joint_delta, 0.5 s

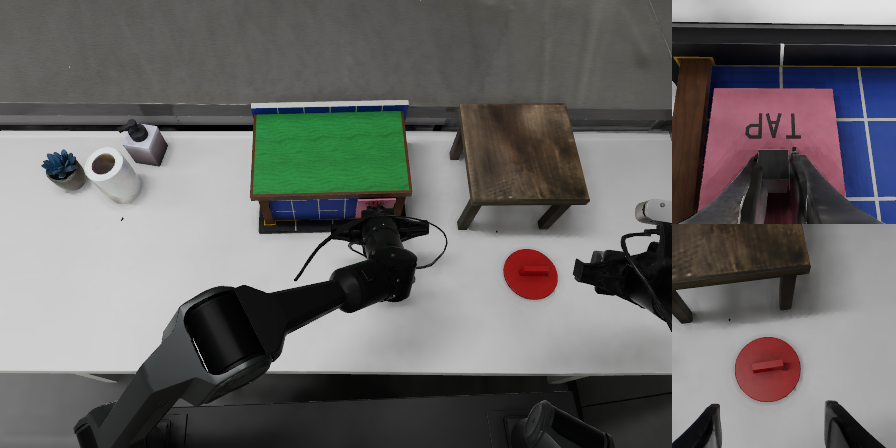R joints -31 46 -54 14 66 -22, 202 -358 283, 59 -10 -80, -17 -99 0, 44. L joints -63 130 -92 59 49 80, 370 -73 84, 74 1 -67, -1 100 0, 12. Camera 3 5 849, 42 -1 -91, -2 -100 0

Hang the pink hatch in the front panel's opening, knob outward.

R500500500500500500501 L516510469445498561488
